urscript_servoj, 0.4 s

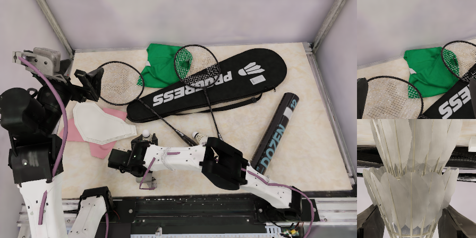R joints 77 142 117 -55 43 -108, 249 169 67, 67 -2 -74, -1 100 -3, 40. L joints 8 44 75 -25 25 0, 256 271 471, 96 -29 8, -28 -96 -3, 86. Camera -158 20 953, 48 3 -88, 0 -100 -4
servoj([1.3446, 2.4739, 2.0493, -0.9655, 0.7436, -1.8825]) # right
rq_move(139) # right
servoj([0.1482, 0.7760, 1.3164, -0.4383, 0.4434, -0.0052]) # left
rq_move(3) # left

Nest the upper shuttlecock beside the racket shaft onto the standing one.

servoj([1.3435, 2.4650, 2.0443, -0.9570, 0.7356, -1.8786]) # right
rq_move(152) # right
rq_move(1) # left
